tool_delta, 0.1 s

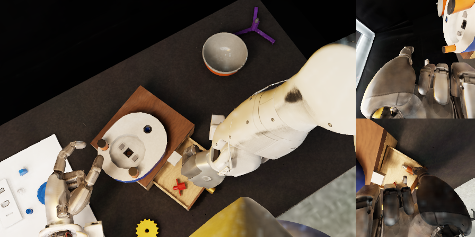R 66 897 163, -3 90 44, 81 -24 54, 27, tips -43 -76 195, -40 -112 198, -22 -78 99, -2 -81 93, 16 -87 81. L -183 745 151, 64 3 77, -68 49 55, 54, tips -49 65 193, -48 132 199, -20 79 100, 0 81 94, 18 85 83. Camera 955, 0 95 30, 100 0 0

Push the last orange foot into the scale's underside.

R500500500500500500499t500500500i500500500m500500500l500500500 L507496491498495483502t500500500i500500500
